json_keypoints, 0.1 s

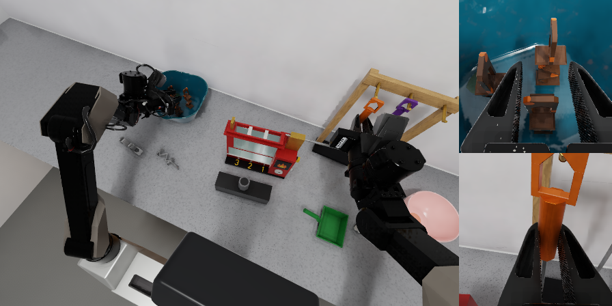R 516 -155 301, 97 17 -15, 17 -99 0, 16. L 523 403 99, 85 -24 -47, -28 -96 -1, 36. Camera 128 4 727, 38 18 -91, 42 -91 0
{"right": {"points": [399.0, -174.8, 318.9, 512.9, -137.1, 301.1, 519.0, -172.7, 301.1]}, "left": {"points": [421.4, 432.5, 154.9, 515.7, 376.8, 98.6, 531.1, 430.1, 99.0]}}

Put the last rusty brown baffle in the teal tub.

{"right": {"points": [398.9, -174.6, 318.7, 514.3, -145.1, 301.1, 517.7, -164.8, 301.1]}, "left": {"points": [421.3, 432.3, 154.8, 515.7, 376.5, 98.6, 531.1, 430.4, 99.0]}}
